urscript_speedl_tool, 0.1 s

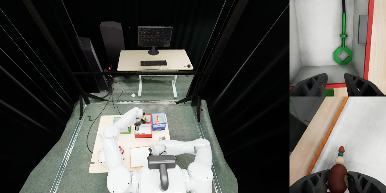R 55 1232 260, -22 97 -13, -51 0 86, 24. L -87 1153 530, -3 99 -12, 2 -12 -99, 21. Camera 1274, -1 77 64, 100 1 0

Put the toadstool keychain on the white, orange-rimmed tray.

speedl(in_tool([-0.006, -0.002, 0.020, 0.00, 0.00, 0.00]), a=5) # right
rq_move(255) # right
speedl(in_tool([-0.003, -0.007, -0.003, 0.00, 0.00, 0.00]), a=5) # left
rq_move(190) # left
